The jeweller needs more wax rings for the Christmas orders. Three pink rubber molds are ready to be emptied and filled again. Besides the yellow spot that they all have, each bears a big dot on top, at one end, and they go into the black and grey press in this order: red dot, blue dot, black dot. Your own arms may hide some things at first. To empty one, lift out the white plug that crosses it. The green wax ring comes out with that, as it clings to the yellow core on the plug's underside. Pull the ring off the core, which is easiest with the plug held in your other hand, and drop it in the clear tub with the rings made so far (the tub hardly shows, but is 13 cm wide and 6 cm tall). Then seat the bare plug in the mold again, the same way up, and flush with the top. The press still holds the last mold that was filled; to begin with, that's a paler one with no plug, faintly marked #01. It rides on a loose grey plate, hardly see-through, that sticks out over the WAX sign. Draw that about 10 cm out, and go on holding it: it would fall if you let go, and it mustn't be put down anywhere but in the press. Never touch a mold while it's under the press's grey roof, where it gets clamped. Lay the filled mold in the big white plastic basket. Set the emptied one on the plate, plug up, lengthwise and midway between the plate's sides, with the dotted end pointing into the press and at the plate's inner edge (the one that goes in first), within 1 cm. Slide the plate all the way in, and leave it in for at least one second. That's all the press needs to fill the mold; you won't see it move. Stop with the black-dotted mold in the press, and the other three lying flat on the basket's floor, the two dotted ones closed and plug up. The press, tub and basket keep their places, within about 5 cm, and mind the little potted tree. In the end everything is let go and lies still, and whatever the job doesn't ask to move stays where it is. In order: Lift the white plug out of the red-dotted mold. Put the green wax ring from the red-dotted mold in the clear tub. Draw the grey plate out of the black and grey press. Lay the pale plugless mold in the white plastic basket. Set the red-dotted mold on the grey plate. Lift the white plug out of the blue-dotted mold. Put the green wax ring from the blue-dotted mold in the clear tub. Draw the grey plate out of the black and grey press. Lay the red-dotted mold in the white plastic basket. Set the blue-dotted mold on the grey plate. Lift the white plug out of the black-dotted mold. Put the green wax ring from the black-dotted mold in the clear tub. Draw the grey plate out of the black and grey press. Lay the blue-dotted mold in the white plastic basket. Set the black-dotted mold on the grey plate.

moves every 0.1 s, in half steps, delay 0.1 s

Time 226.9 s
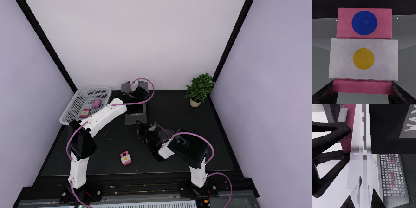C549 R478675368447499585499600501008 L474667384494585552600503508046

L414454465
L407488483498504500490
L424512504
L433518514500506502490
L441514519502510500490
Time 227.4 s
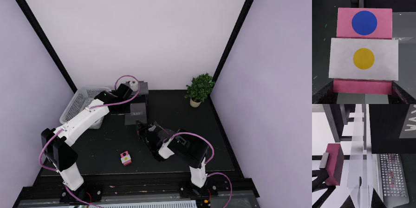C549 R478675368447499585499600501008 L457661378493586551600502509046

L429510520504510498490
L439498521506508498490
L439498525508508498490
L440504527506510498490
L430514528504510498490
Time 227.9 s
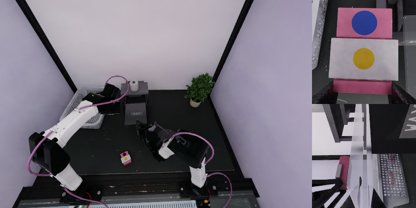C549 R478675368447499585499600501008 L443663379495586551600502507046

L440512527504508498490
L440512529506508498490
L444512531506512498490
L434516534506512498490
L442512531506510498490
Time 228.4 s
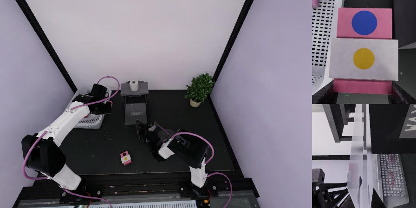C549 R478675368447499585499600501008 L428667382495586550600502506046

L442516533506510498490
L446520537506512498490
L438526541506512496490
L446526539506510498490
L448542541504510498490
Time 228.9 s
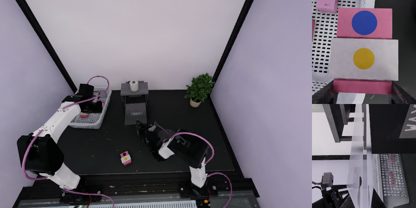C549 R478675368447499585499600501008 L413668385495585553600502506046

L451556545502512498490
L443568551500512498490
L449562545498510498490
L455566546500510498490
L463568548502512498490
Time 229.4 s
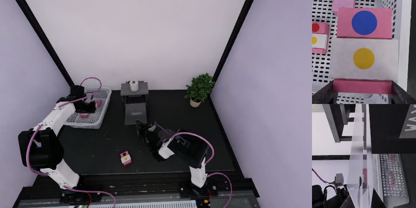C549 R478675368447499585499600501008 L402676390496586552600502504046

L461578552504512496490
L465572544502508496490
L474584539502508496490
L484586535504508498490
L490590535504510496490
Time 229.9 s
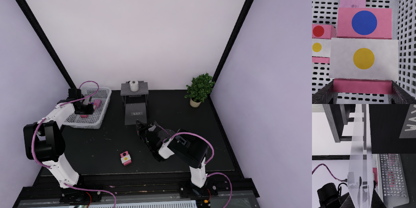C549 R478675368447499585499600501008 L395687395497585552600502502046

L488586531502508496490
L490576528504506496490
L497562524506506498490
L501554520506506498490
L503548518504506496490
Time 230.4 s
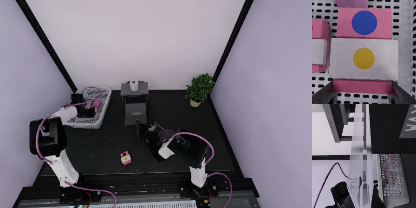C549 R478675368447499585499600501008 L393698397498585552600502500046

L503546518504506496490
L503540514502504496490
L503540512
L503540510
L504544508
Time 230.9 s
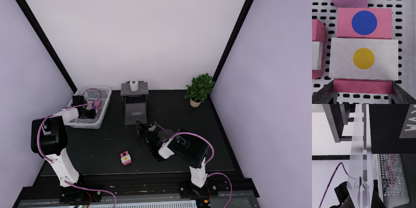C549 R478675368447499585499600501008 L393701398498584554600502500046

L504548506
L504542506
L504536508
L504528508
L504526508
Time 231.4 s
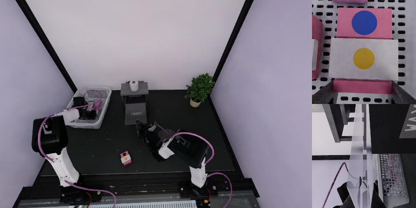C549 R478675368447499585499600501008 L393704398498584554600502500046

L504528508
L504528506
L504528506
L504528506498504496490
L504528506498504496490
L504528506498504496490
L504528506498504496490
L504528506
L504526506
L502512506
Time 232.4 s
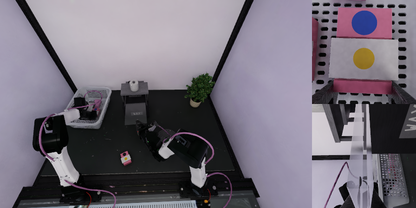C549 R478675368447499585499600501008 L394707398500585552600501499046

L500498506
L500492506
L498492506
L498492506
L498492504
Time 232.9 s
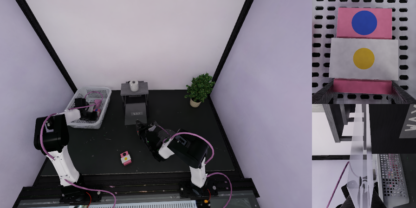C549 R478675368447499585499600501008 L394708398501585552600500498046

L500492504
L500492504
L500492504
L500494504
L500492504
L500494504502500500519
L500494504502500500519
L500494504502500500516
L500496500
L500496500
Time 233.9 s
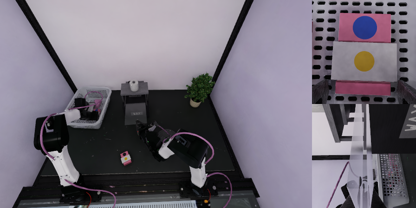C549 R478675368447499585499600501008 L394708399501585553600501498063

hold
L499450490
L499404480
L498362462500494500500
L497324450504488500500
L498358458504488500500
L516394429498484500500
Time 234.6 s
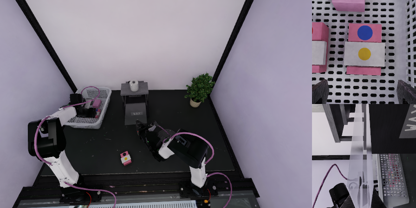C549 R478675368447499585499600501008 L394687395500583556600501499063

L534432402492480498500
L549462385486480497500
L561468385490480499500
L564476399492482500500
L544494422492484500500
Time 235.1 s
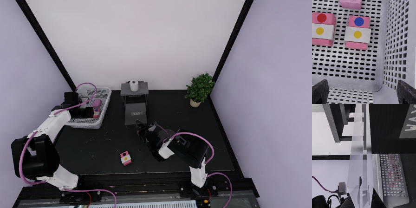C549 R478675368447499585499600501008 L402676380496582557600500506063

L540504424490482499500
L540508424492480502500
L553508413492480502500
L542502426494484502500
L538502428496482502517
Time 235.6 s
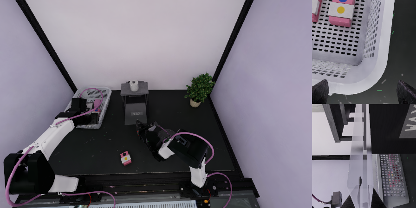C549 R478675368447499585499600501008 L413676368495584555599499510063

L536508428496478504517
L549518417492478504511
L536514430494480504500
L530512432496478504500
L528518427496476506500
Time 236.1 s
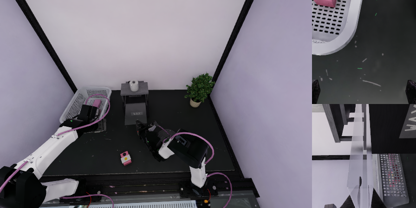C549 R478675368447499585499600501008 L423676359493583555599498515080

L541522418494476506500
L530518430496480506500
L522518433496476506500
L520520431498474508500
L532522424498474508500
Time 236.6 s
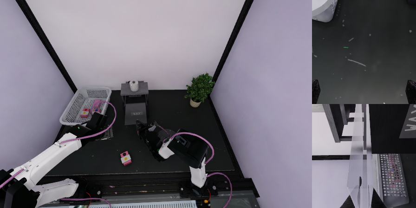C549 R478675368447499585499600501008 L434679348491584553598498520080

L522520435498478508500
L514520437499474510500
L514524437499472512500
L524528427499472514500
L515526441497478514500
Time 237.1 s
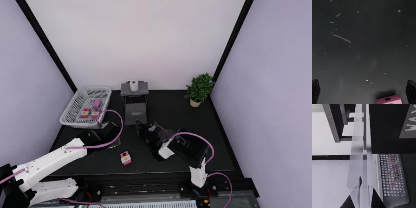C549 R478675368447499585499600501008 L447682336490585551597497524080

L509524446501474512500
L513516451505472510500
L527518443505474512500
L521512453505480512500
L520508459507478510500
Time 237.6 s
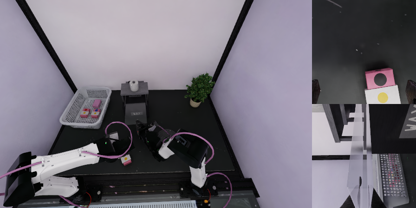C549 R478675368447499585499600501008 L456689325485587547595500531080

L520508461512476509500
L529512456512480509500
L524512461509482511500
L507514476509482511500
L497512488512484509500
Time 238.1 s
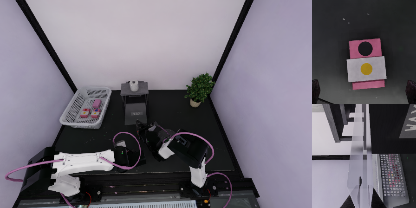C549 R478675368447499585499600501008 L465694317481587546592499539080

L493516490509488511500
L492516492509492511500
L492514494509494511500
L492512496509496511500
L490510495509496511500
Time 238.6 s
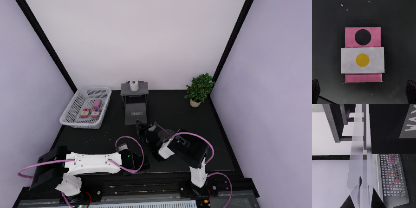C549 R478675368447499585499600501008 L467698315479586546590499544080

L488510495507498510500
L488510495507498510500
L484508497507498512500
L482504497507498512500
L478500497507498514500
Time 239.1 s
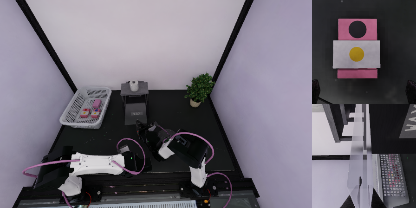C549 R478675368447499585499600501008 L469701315479586546589498545080

L478496499507500512500
L476496499507500512500
L476496499507500514500
L476496499507500514500
L474496499507500514500
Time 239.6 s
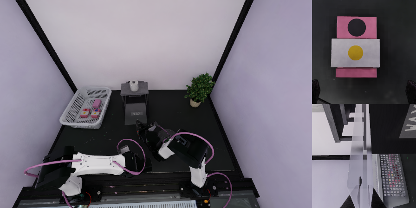C549 R478675368447499585499600501008 L469701315479586546589497546080

L474494499507502514500
L474494499507502514500
L474494499507502514500
L474494499507502514500
L474494501507502514500
L474494501507502514500
L474494501505500514500
L474496501505500514500
L474496501505500514500
L464514502507500520500
L456530504509500525500
L456530504509500525500
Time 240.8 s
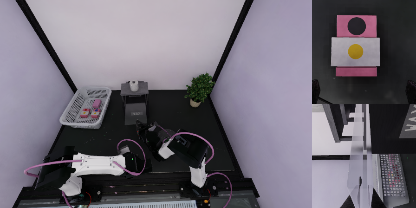C549 R478675368447499585499600501008 L468703314477586546589499545080

L464530506509500519500
L477522509509500513500
L481524511508500508500
L479526511507500510500
L479520511507500510500
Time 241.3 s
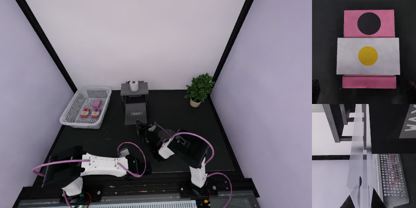C549 R478675368447499585499600501008 L466709314474585546589503545080

L481508509507500510500
L481502509507500510500
L486496507506500508500
L490494507506500506500
L494492506506500506500
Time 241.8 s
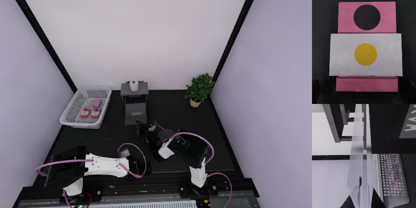C549 R478675368447499585499600501008 L467710314475585547589502545080

L498490506504500504500
L502488506504500502500
L500488506
L500488506
L498490506
L496490506
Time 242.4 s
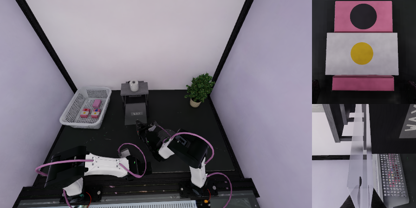C549 R478675368447499585499600501008 L468710314476585547589500545080

L496488506
L496488504504500504500
L496488504504500504500
L496488504504500504500
L496488506504500504500
L494488506504500504500
L494490506504500506500
L492490506504500506500
L492490506504500506500
L492490506504500506500
L492490504504500506500
L490488505504500508500
L488486505506500508500
L486486507506500508500
L486488505504500508500
L488490505504500508500
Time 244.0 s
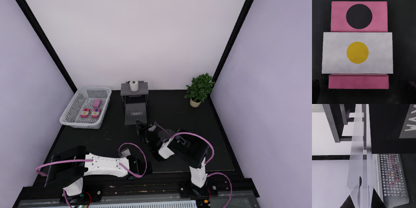C549 R478675368447499585499600501008 L468710315476585547589500545080

L490492503504500506500
L490492503504500506500
L490492503504500506500
L490492505504500506500
L490492505504500506500
L490492505504500506500
L490492503504500506500
L490492503504500506500
L490492503504500506500
L490492505504500506500
L490492505504500506500
L492494504
L494494504
L496494504
L494494504
L494494504
L494494504
L496494504
L496494504
L496496504
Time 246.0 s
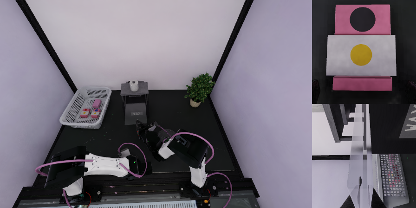C549 R478675368447499585499600501008 L467710315475584547589501545080

L496496504
L496496504
L496498502
L498496502
L498498502
L496496502
L498498502
L496498502
L498498502
L498498502
L498498502502500502492
L498498502502500502492
L498498502502500502484
L498498502502500502484
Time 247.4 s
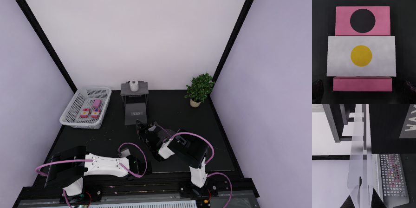C549 R478675368447499585499600501008 L467709315475584548589501545069

L496498502502500502484
L498498502502500502484
L498498502500500500484
L498498502500500500484
L498498502500500500484
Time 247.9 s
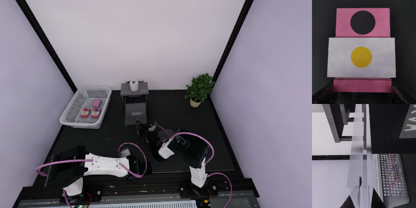C549 R478675368447499585499600501008 L467709315474584548589501545046

L500498500500500500492
L500498500500500500492
L500498500500500500492
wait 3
L500478500
L500458500
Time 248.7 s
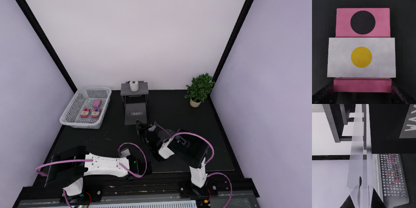C549 R478675368447499585499600501008 L467709315474584548589502545046

L498416504500504500490
L495380510500508498490
L488352527500512500490
L478346543500516502490
L468358566499518510490
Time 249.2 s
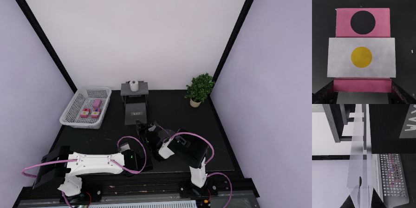C549 R478675368447499585499600501008 L470689318480585549590496543046

L463372580499522514490
L472386599499526514490
L482394611499528512490
L492414606499528510490
L505438594499528510490
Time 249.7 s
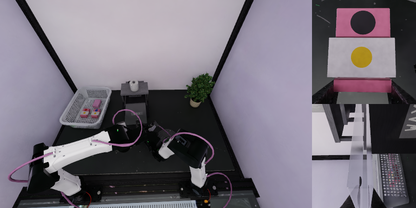C549 R478675368447499585499600501008 L465665338482584552593497537046

L513464585495528510490
L516486563494524508490
L522486567496520504490
L526484574498520500490
L533482588498520498490
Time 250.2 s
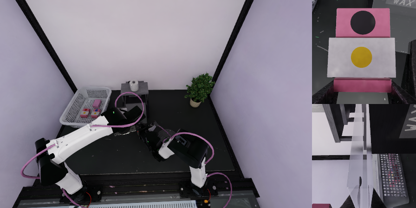C549 R478675368447499585499600501008 L466659351482584552596503528046

L530488576498516496490
L534494578500516496490
L538498578500518494490
L541498592500518492490
L536500580500516492490
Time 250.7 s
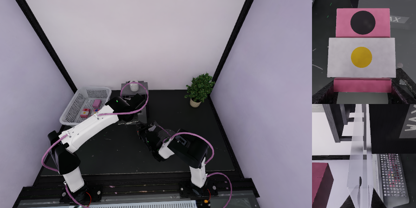C549 R478675368447499585499600501008 L469658367484585551597505522046

L535510582502516492490
L538518576502516492490
L542520580505516490490
L540520580507514490490
L532522566507512488490
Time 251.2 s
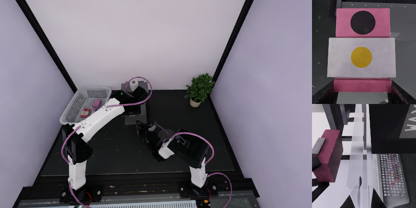C549 R478675368447499585499600501008 L472663378485586549598507517046

L527518552507512488490
L524514543509510488490
L522514539509508488490
L522520533507506490490
L520526531505506490490
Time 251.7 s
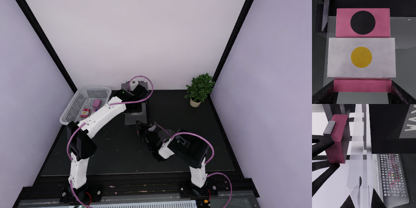C549 R478675368447499585499600501008 L473665383488585551599505514046

L518528529502506492490
L516530529502506492490
L514526529504504492490
L517522525504504492490
L517516523504504492490
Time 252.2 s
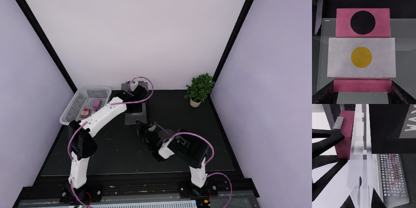C549 R478675368447499585499600501008 L473668385488585551599506514046

L517512521505504490490
L517510519504504492490
L515510519504504492490
L515510519504504492490
L515510519504504492490
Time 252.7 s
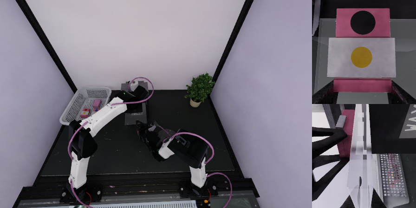C549 R478675368447499585499600501008 L473668385489585551599505513046

L515510519504504492490
L515510517502504492490
L515510517502504492490
L513508517502504492490
L513506515504502492490
L511504515504502492490
L511504513504502494490
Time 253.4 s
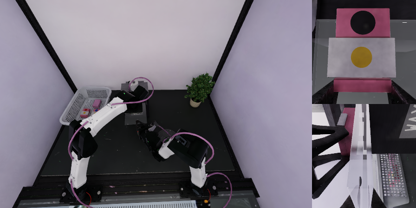C549 R478675368447499585499600501008 L474669386489585551599505513046

L511502513504502494490
L511502513504502494490
L511502513504502494490
L511502513504502494490
L511502513504502494490
L511502513504502494490
L511502513504502494490
L508502508
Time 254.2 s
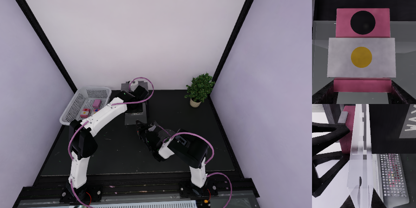C549 R478675368447499585499600501008 L474669386491585552599503512046

L504500506
hold
hold
hold
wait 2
R502500500500500500506 L500500500500500500522
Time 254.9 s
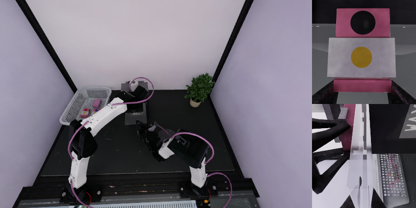C549 R478675368447499585499600501008 L475669387492585553599502512046

L500500500500500500522
L500500500500500500518
hold
L498502496
L498502496
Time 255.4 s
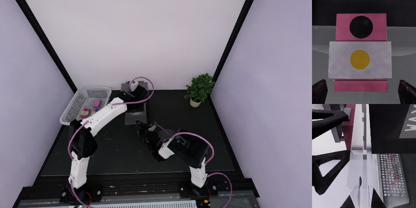C549 R478675368447499585499600501008 L475669388493584553599501512066

L495476482
L492450469
L488428457
L467426444
L444434433502500498500
L424450420
L445458439
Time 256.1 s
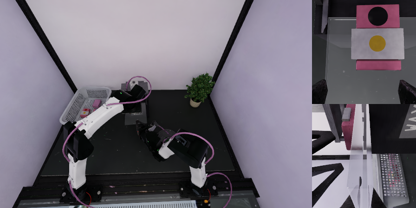C549 R478675368447499585499600501008 L468664379490586550599504512066

R503506514500502498500 L449468453504502494514
R506512528498504498500 L448486461504502494514
R510518541496506496500 L433504448500504498509
R508518537496506496500 L450490459
R502518540496506496500 L454478461506504494500
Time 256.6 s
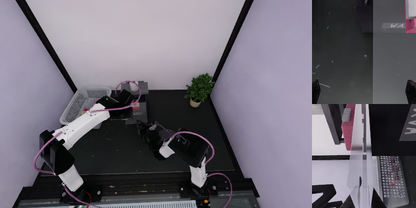C549 R479675371446499584499600501008 L455664369490586549599505512080

R499516546496506496500 L454482461508504492500
R497516554496506496500 L437500446504504494500
R499518546496506496500 L450496459504504496500
R500518544496506496500 L452486461506504494500
R497518546496506496500 L454488461506506494500
